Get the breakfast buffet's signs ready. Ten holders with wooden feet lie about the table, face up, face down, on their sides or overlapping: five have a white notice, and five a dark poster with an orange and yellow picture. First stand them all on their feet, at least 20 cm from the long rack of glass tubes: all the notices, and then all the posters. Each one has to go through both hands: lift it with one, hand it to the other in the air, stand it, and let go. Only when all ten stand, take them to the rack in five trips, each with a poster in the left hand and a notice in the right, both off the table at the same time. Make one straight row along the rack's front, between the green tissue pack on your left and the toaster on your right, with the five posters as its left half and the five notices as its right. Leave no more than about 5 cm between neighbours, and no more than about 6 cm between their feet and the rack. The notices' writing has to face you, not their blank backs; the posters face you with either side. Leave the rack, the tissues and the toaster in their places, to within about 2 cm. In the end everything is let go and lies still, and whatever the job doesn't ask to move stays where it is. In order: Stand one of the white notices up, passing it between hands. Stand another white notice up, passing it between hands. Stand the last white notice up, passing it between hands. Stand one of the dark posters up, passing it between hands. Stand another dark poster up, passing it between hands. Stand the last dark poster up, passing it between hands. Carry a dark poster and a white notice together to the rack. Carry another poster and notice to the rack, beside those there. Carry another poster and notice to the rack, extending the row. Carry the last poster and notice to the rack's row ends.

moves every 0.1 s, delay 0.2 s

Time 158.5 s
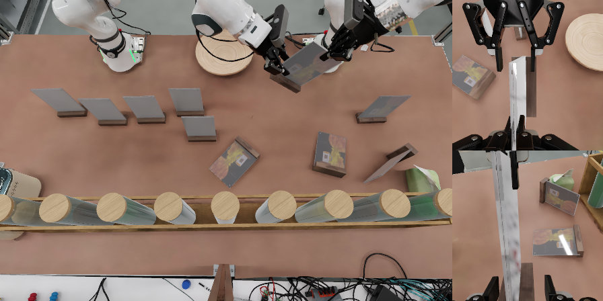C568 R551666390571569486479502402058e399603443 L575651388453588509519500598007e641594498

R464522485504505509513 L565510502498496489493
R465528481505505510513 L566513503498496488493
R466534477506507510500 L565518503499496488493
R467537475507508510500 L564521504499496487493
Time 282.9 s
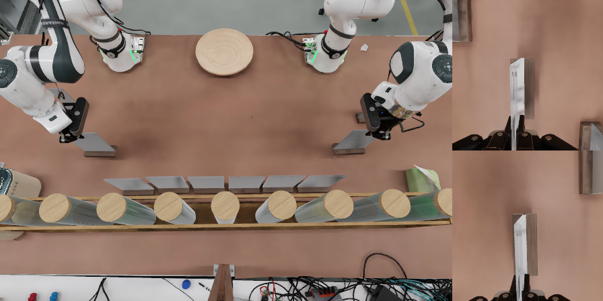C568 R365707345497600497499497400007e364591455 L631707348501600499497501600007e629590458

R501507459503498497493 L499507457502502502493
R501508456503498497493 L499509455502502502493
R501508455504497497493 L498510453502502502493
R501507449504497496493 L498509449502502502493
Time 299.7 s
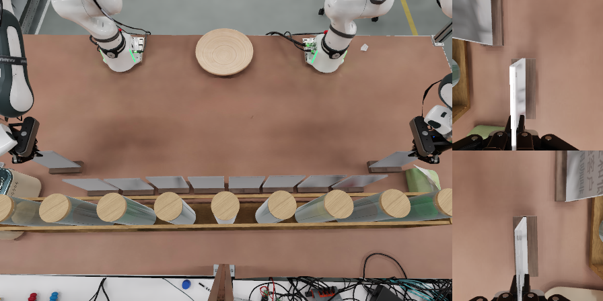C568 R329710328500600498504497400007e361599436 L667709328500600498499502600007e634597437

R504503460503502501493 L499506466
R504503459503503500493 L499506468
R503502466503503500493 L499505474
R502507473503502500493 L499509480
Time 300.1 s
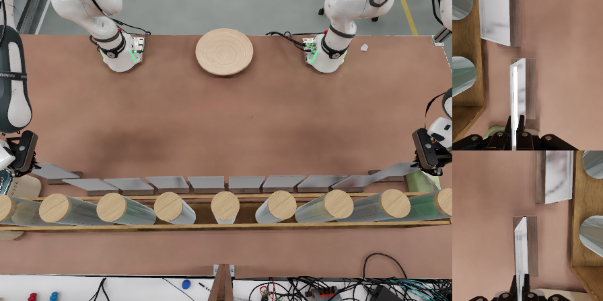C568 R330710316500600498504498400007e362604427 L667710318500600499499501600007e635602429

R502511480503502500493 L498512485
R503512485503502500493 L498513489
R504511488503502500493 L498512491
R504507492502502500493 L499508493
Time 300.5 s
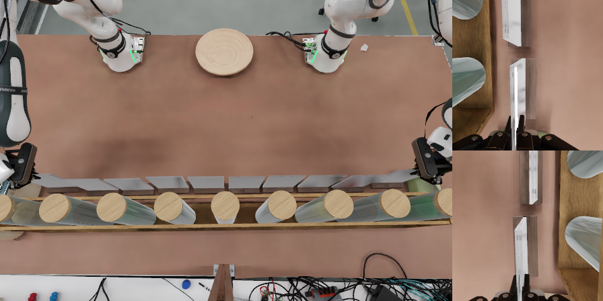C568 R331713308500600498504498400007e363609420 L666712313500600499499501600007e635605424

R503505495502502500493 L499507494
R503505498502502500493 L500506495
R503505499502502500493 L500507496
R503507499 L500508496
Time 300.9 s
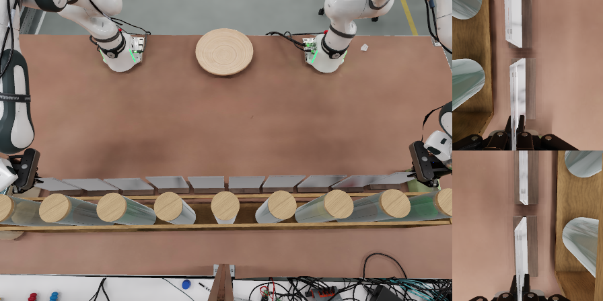C568 R331716306500600499504499400007e363612417 L666715312500600500499500600007e635607421

R503508498 L500509496
R503506498 L500508496
R502504497 L500505496
R502503498 L500503496
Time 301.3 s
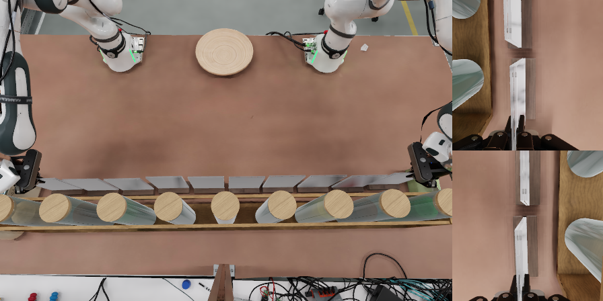C568 R331718307500600500504500400007e363613416 L666717312500600500499500600007e635608421

R502503498 L500502496
R502503498 L500501496
R502503498 L500501497
R502503498 L500501497
R501503498 L500501497
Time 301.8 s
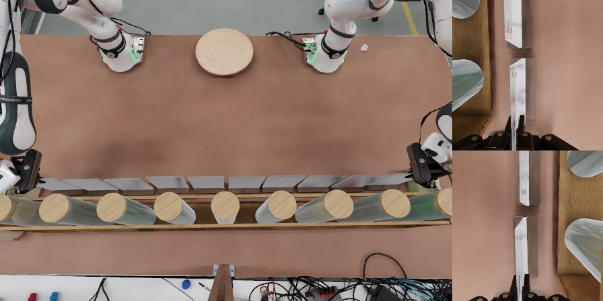C568 R332718306500600500503500400007e363613416 L666718312500600500499500600007e635608420

R501503499 L500501498
R500503501
R499503502
R499503502
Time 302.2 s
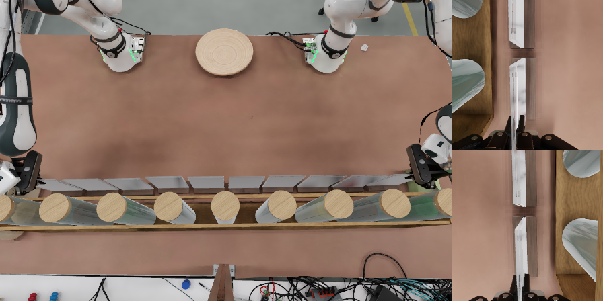C568 R332718305500600500502500400007e363613415 L665718311500600500498500600007e635608420

R499503502
R499503502
R499503503
R499503503
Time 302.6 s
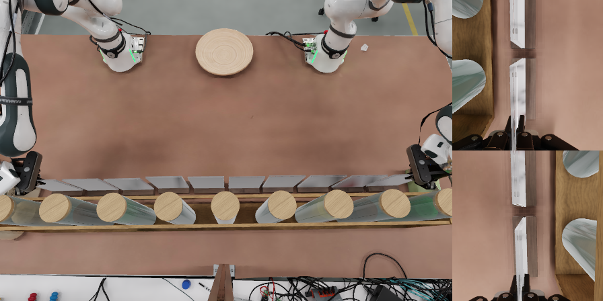C568 R332718305500600500502500400007e363614415 L665718311500600500498500600007e635609420

R499503503
R499503503
R499503503
R499503503
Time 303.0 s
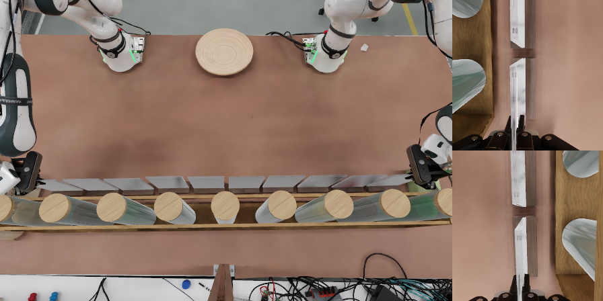C568 R332718305500600500502500400007e362614415 L666718311500600500498500600007e635609420

R499503503501500501529 L500500501500501500529
R499504503501500501529 L500500501500501500529
R499497503501500501529 L500493501500501500529
R499486501500500501517 L500486501500501500517
R499470500 L500476502500501500505
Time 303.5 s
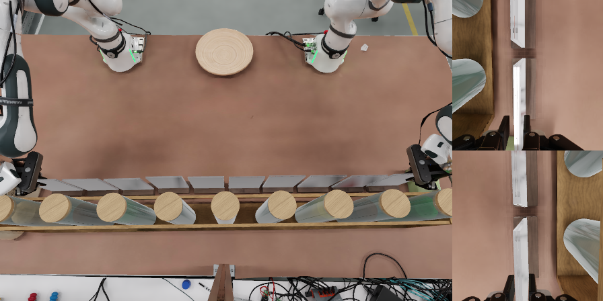C568 R332719306500600501502501400025e363614415 L666718311500600500498500600025e635608420

R499457499 L500469504
R498447504 L499461510
R497441511 L500457514
R496438522 L500456523
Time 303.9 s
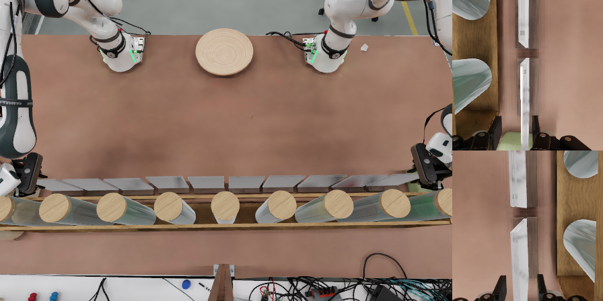C568 R333717305501600501501501400036e362614415 L666712309500600499498501600036e635607421

R496438531 L501456530
R497439541 L501458540
R498442551 L501460549502501498500
R499445559 L501461557503502498500
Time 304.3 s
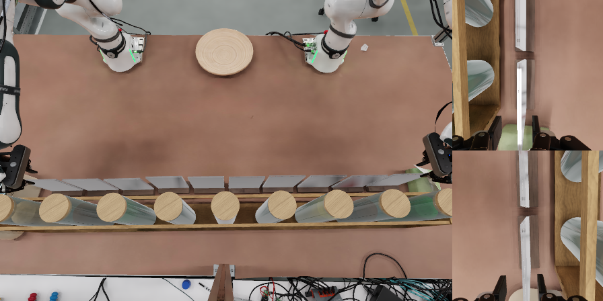C568 R332704307500600501501501400036e362610419 L665699312498600498497502600036e635603427

R501446564 L501461562503502497500
R503459552 L502473549502502497500
R504472538 L502486535502502497500
R504485525 L502498523502502497500
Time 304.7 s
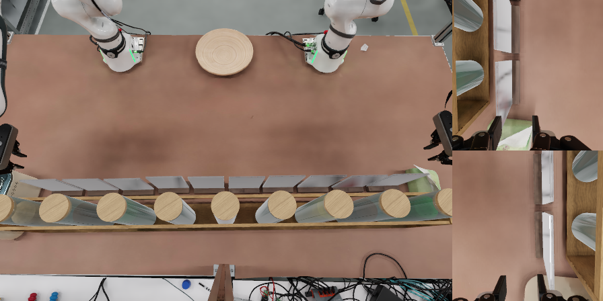C568 R331690318500600502501502400036e361602430 L665686324497600499497501600036e634597438

R502493517 L503506515503502496500
R500495513 L504508510503502496500
R500493511 L505506508502502496500
R500491509 L504503506501501496500
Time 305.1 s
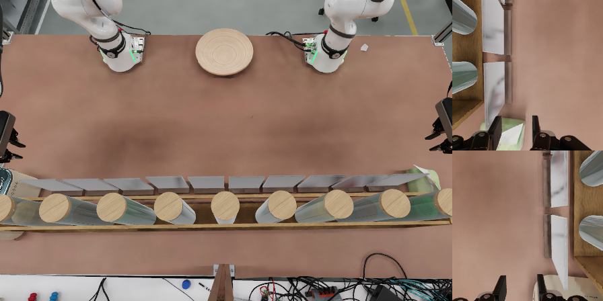C568 R332687323501600502501502400036e361598436 L664683329497600499497501600036e634594445

R501491507 L503500503
R501493505 L501499501
R500497502 L499498500
L499498500
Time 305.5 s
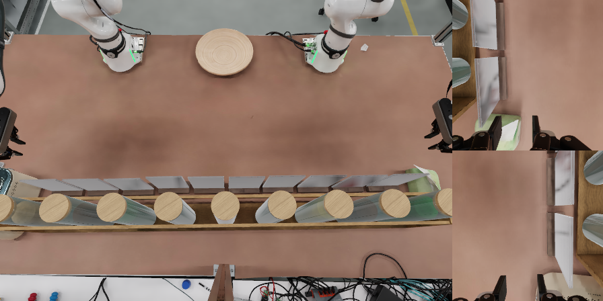C568 R332685326499600502502502400036e361597439 L666685331500600501499499600036e634594445

R499503497 L499498501
R499503496
R499502496
R499502496
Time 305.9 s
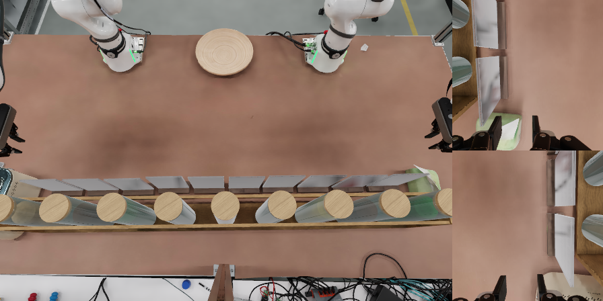C568 R332684327500600500502500400036e361596441 L665684331501600500498500600036e634594445

R499501496
R499501496
R499501496
R499501496
R499501496
R499501496
R499500497
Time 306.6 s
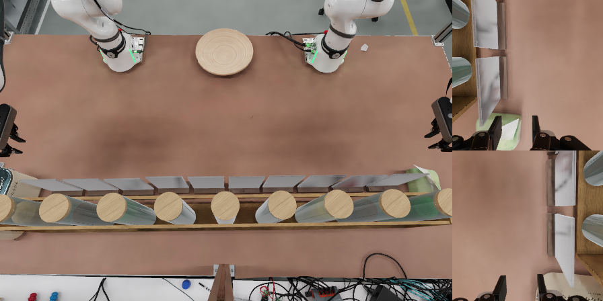C568 R332685327500600500502500400036e361596441 L665684331500600500498500600036e633593446

R499499498
hold
hold
R500499502
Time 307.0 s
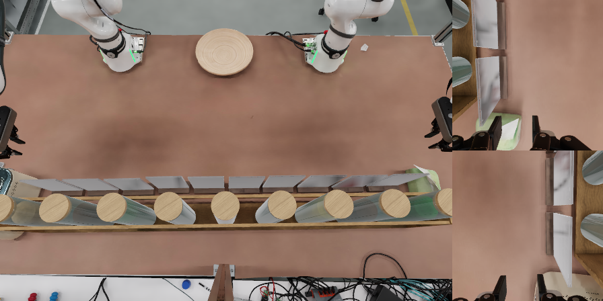C568 R332685325499600500502500400036e361597440 L665684331500600500498500600036e634593446

R500500503
R500500503
R500500503
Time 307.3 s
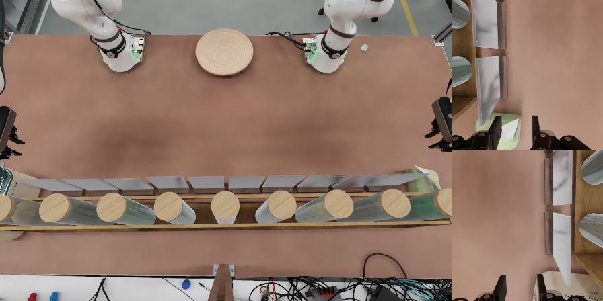C568 R332685325499600500502500400036e361597439 L665684331500600500498500600036e634593446

done
